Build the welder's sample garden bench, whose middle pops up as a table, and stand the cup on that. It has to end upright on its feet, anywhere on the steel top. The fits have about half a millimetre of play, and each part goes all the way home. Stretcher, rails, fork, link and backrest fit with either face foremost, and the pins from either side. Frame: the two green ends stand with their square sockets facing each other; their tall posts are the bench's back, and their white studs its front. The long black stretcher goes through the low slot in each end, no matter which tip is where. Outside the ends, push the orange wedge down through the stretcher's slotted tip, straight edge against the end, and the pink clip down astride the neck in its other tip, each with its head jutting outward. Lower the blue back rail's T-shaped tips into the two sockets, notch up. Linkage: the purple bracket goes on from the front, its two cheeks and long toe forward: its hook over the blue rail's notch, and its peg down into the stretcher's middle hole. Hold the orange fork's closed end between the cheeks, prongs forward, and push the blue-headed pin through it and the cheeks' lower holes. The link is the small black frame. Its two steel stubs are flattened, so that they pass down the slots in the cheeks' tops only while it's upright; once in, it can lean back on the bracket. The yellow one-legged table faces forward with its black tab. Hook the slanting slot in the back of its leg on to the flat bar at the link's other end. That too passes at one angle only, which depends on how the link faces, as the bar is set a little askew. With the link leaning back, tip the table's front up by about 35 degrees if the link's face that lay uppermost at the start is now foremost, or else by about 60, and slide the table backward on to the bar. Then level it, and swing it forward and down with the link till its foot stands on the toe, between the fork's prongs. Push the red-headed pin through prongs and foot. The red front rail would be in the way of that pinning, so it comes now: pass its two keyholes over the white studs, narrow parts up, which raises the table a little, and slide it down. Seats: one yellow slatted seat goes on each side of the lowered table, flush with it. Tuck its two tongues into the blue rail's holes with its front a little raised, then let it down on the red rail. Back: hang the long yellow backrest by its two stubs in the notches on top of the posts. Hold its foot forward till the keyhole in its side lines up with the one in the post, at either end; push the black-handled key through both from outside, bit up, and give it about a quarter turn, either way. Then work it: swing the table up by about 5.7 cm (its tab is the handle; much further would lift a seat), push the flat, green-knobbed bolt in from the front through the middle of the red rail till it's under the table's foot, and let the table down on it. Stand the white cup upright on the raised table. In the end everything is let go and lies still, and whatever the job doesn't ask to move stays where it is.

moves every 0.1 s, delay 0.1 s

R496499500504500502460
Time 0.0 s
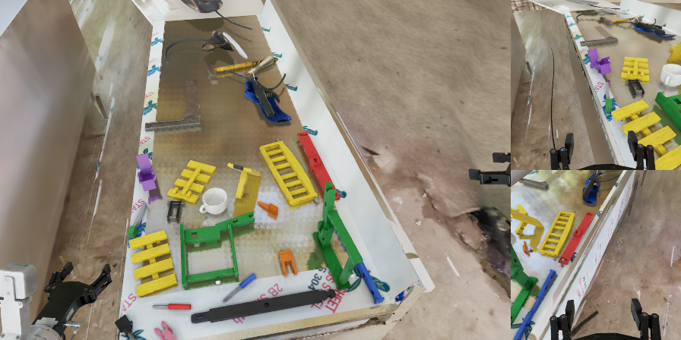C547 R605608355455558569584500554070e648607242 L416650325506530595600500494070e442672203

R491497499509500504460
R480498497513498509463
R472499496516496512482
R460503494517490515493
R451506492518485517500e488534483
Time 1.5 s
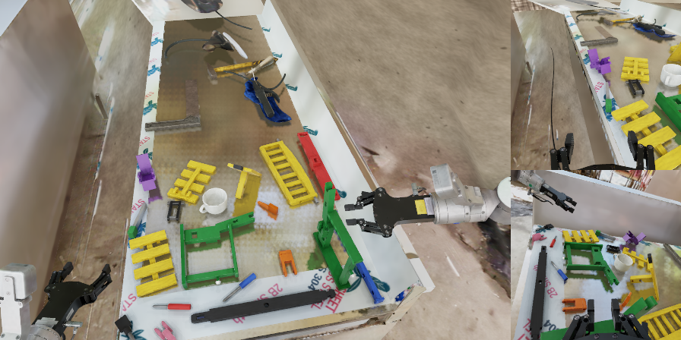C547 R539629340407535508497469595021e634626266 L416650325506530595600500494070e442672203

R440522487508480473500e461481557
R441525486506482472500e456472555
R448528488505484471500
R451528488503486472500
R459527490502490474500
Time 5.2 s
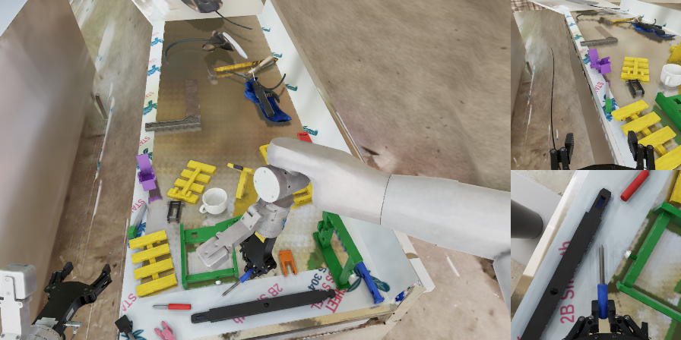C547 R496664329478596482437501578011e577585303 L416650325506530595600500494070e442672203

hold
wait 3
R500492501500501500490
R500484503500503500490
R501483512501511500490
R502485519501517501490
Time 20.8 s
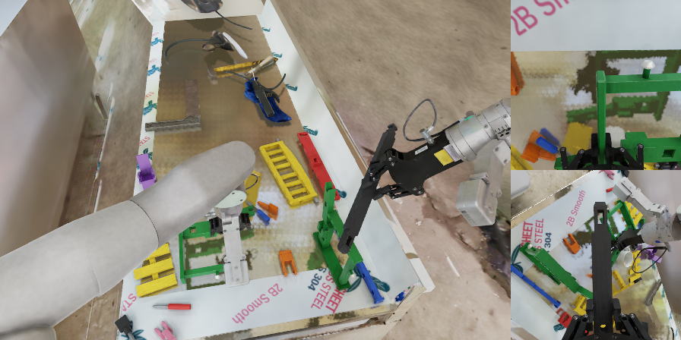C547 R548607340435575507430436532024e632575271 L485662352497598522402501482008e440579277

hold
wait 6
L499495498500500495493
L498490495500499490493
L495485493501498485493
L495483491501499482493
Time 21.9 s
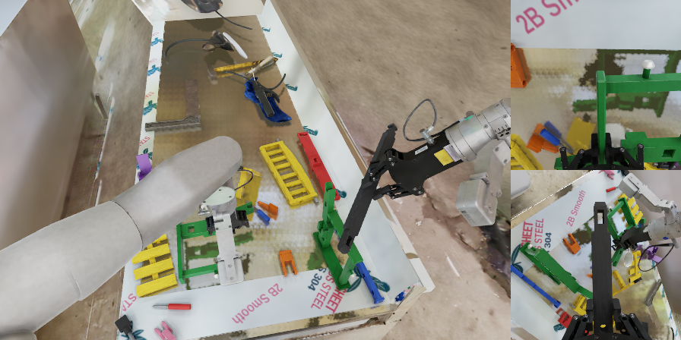C547 R548607340435575507430436532024e632575271 L485659351504597522402508482008e436578275

Re497490497 L494479488502499477493
Re497488496 L494476486503498473493
R502499501 L491476485504497471493
L491477485504496470493
R496499507496503499490 L491482484504496471493
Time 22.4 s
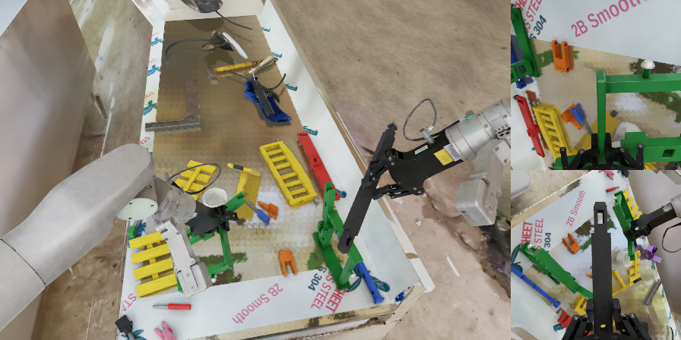C547 R547607341435575507430436532024e630572271 L482647345548583528418554481008e412583259

R491497513492506498490 L492485485505496472493
R484502521489509495490e468475520 L492487484506496472493
R480508526486512493490e459475525 L491488484507495471493
R473517529484515490490 L491491484507495471493e481534461
R467524531483517490490 L490495484507495472493e486532465
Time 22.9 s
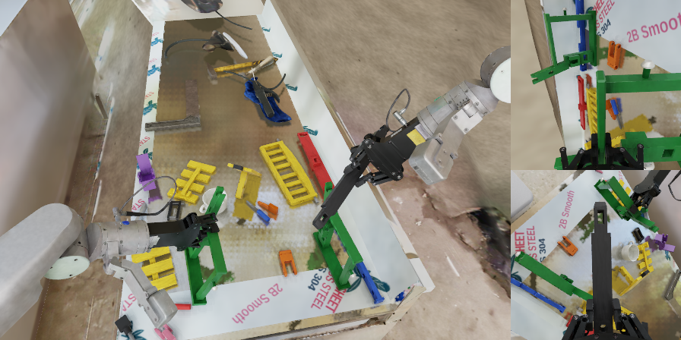C547 R540608349440580502433449554024e618565280 L479637338580544541457590487008e397597239

R466535526484516489490 L491499485507494475493
R468539522487515489490 L492503486507494478493
R472539515490512490490 L494507488505496483493
R475537511492510491490 L495512489504497487493
R474540508493510492490 L497516494502499492493
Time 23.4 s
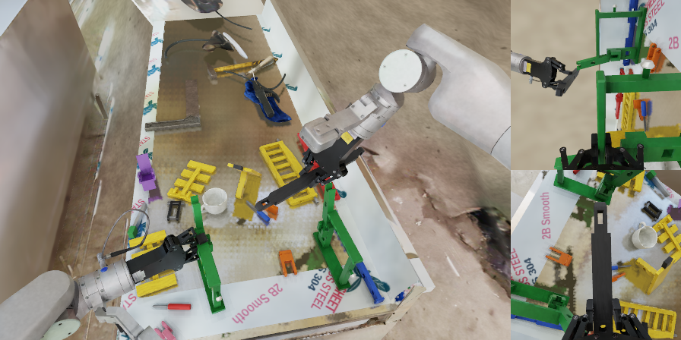C547 R525622359451587495444473579024e595566293 L476636332586507551493600498008e393607228

R471545507493510491490 L500520497
R470548504494509491490 L500511500
R469550501495509492490 L500503500
R472548497496508493490
R475546495497506493490
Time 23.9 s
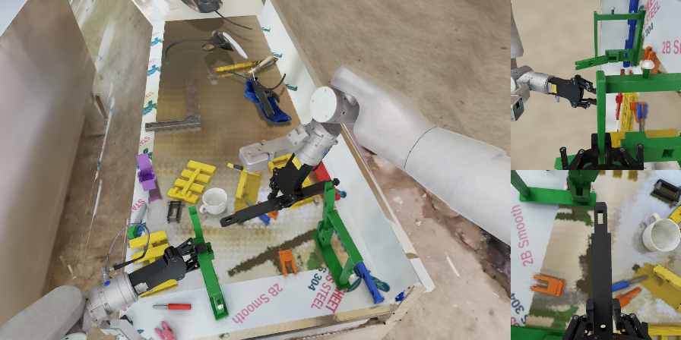C547 R507646360462592490459493591024e576576300 L475641330586500552499600500008e393609228

R485536489499504495490
R494528483500503497490e508504502
R504516482e518497500
R507508485
R509504489
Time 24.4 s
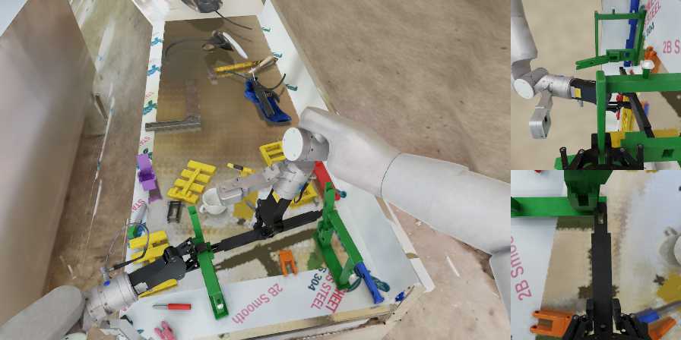C547 R501661353466593488464499593024e573581302 L475641330586500552500600500008e393609228

R508502491
R506500497
R505499502
R504498505
R504499505
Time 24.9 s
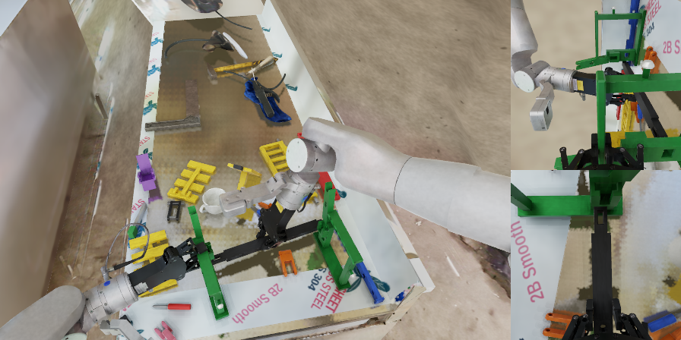C547 R502663347466593488464499593024e578579301 L475641330586500552500600500008e393609228

R503500504
R502500502
hold
hold
hold
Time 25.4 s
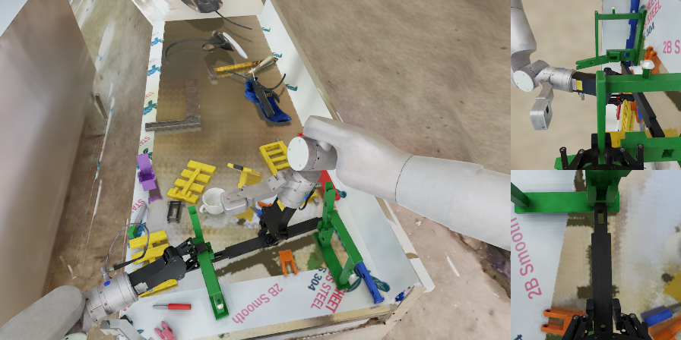C547 R503663349467594490464497593024e578578301 L475641330586500552500600500008e393609228

hold
R500500500500500499490
R501499499499500498490
R499499499
R497500499
R496500498
R496500498
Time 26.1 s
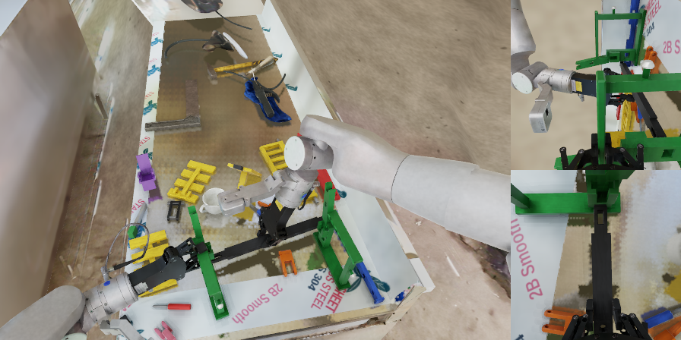C547 R503662348468594489464499593024e577578301 L475641330586500552500600500008e393609228

R495500498
R495500498
R494500498
R494500498
R493500497
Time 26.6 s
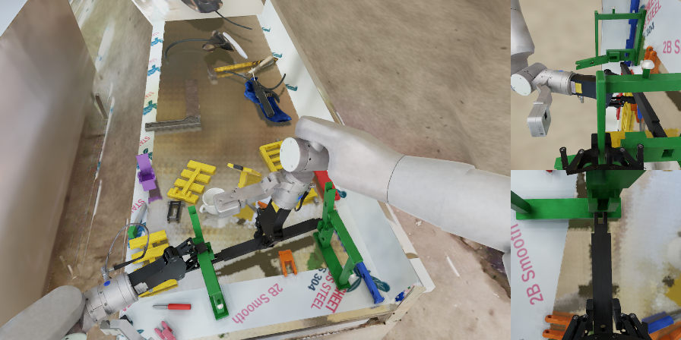C547 R501663347469594489464499593024e575578301 L475641330586500552500600500008e393609228

R492500496
R491500496
R490500496
R491500496
R492500497
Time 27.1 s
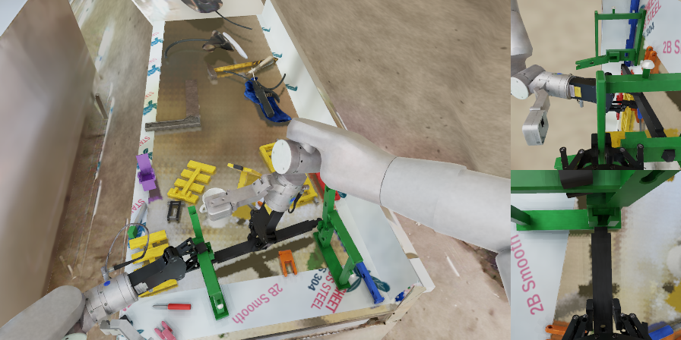C547 R497662346469594489464499593024e573578301 L475641330586500552500600500008e393609228

R494500498
R493501497
R493501497
R494500497
R496500499
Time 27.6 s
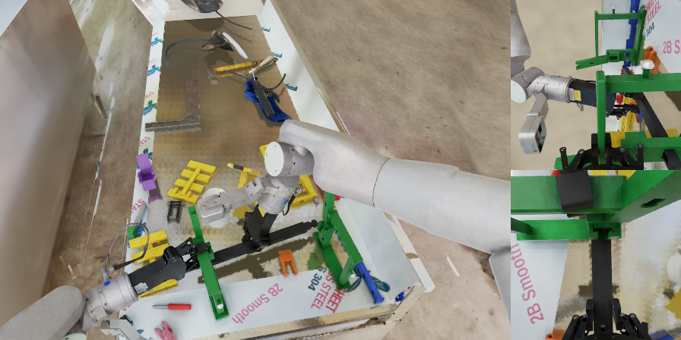C547 R494663345468594489464499593024e571578301 L475641330586500552500600500008e393609228

R498500499
hold
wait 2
L498500499501500497493
L496500498502500494493
L497501498501500496493
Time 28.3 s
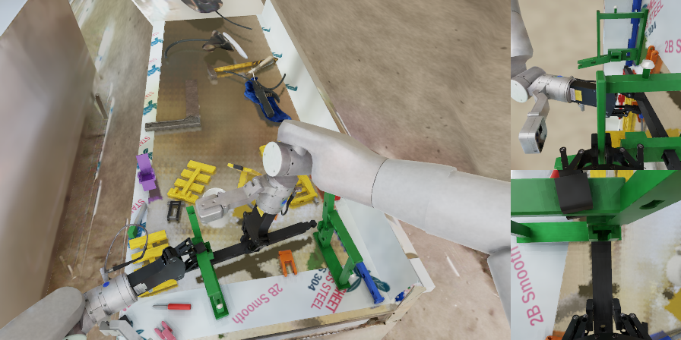C547 R493662345468594489464499593024e571578301 L474641330585497552503600501008e394609229

hold
hold
hold
R500500500500500500520
R500500500500500500520
R500500500500500500517
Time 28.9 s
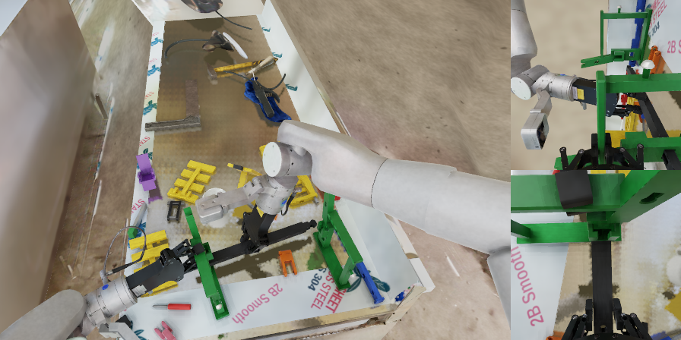C547 R493662344468594489464499593032e571578301 L474641330585495552505600502008e394610229

hold
hold
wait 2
R503493502
R506485503
R512476504503495499491
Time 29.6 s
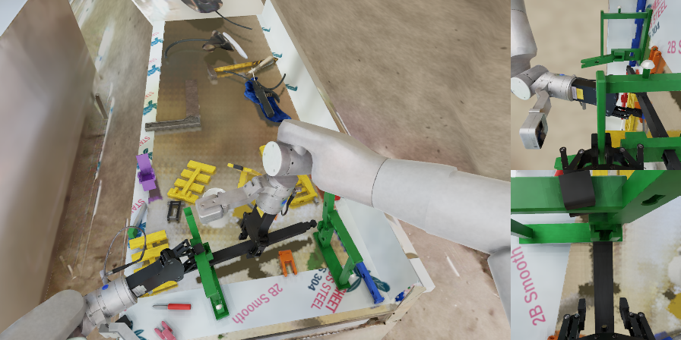C547 R494661344469594488464499593043e571577301 L474641330585495552505600502008e394610229

R516471504506491498491
R523469503509484496494
R529469503511479495500
R534471502513475493500
R537472501515472493500
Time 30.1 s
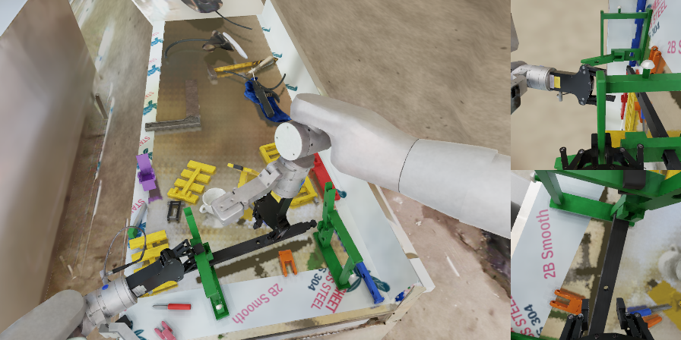C547 R504648345477597494439491579034e577567297 L474641330585495552505600502008e394610229

R538474500515471493500
R538476501515472493500
R537480501515472493500
R537482500514472493500
R534486499513474493500
